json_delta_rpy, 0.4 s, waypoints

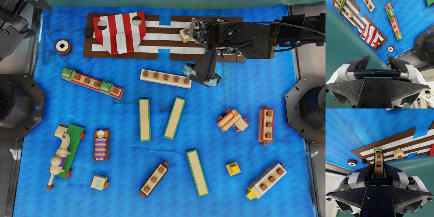R 198 -142 83, 47 -14 -87, 36 93 4, 31. L 159 291 223, 26 -29 -92, -58 71 -40, 62. Camera -138 9 678, 20 0 -98, 1 -100 0

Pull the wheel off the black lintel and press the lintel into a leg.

{"right": {"position": {"x": 0.6, "y": 0.5, "z": 0.5}, "rotation": {"roll": -0.2, "pitch": -0.3, "yaw": -0.3}, "grip": 0.00}, "left": {"position": {"x": -1.9, "y": -8.0, "z": 10.0}, "rotation": {"roll": -2.6, "pitch": -1.6, "yaw": -0.7}, "grip": 1.00}}
